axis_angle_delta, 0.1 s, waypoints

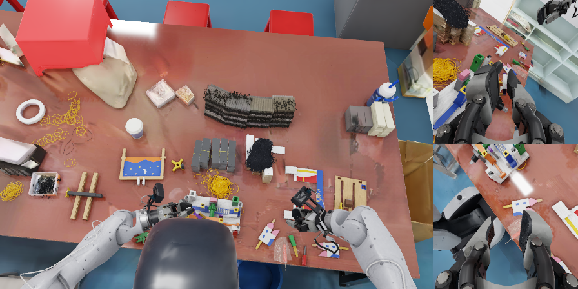R 356 -297 252, 19 65 -74, 72 -60 -34, 33. L 376 56 199, 33 -94 1, -82 -28 49, 5. Camera 58 -50 1396, 44 2 -90, 8 -100 1

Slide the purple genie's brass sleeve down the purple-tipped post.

right position: 0.0 0.1 0.1; rotation: -0.16 0.74 0.65 0.7; gripper: 3.6
left position: 0.6 -4.2 0.0; rotation: 0.62 -0.48 -0.62 18.2; gripper: 0.0
